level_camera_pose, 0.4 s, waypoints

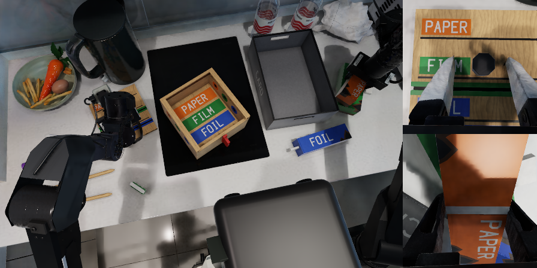R 457 674 366, 3 100 5, 79 1 -61, 46. L -254 716 295, -34 71 62, 88 0 48, 47. Camera 743, 0 96 29, 100 0 0
R614669341503600505579501439046 L436679324466571562588500548047

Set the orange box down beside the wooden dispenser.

R614666341504600505579500439000 L436679324466571562588500548048
